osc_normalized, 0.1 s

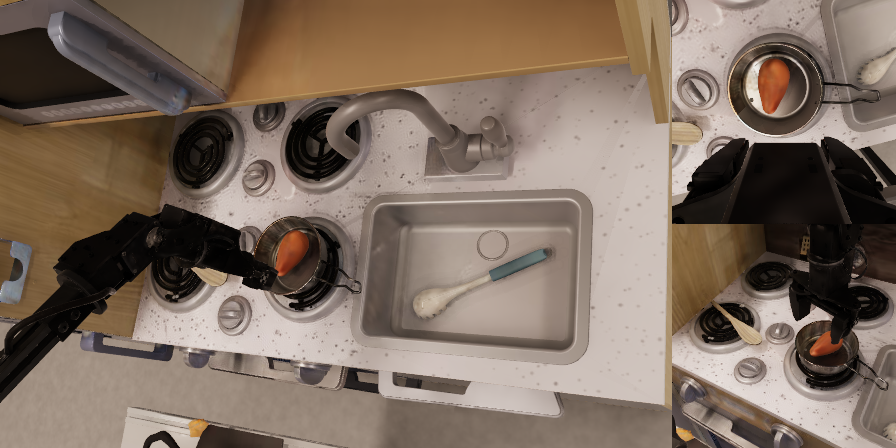R 253 -55 190, 1 0 -100, -30 -95 0, 55. Camera 139 -503 767, 24 49 -84, 11 -87 -48

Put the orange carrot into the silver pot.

[0.000, 0.000, 0.000, 0.000, -0.014, -0.022, -1.00]
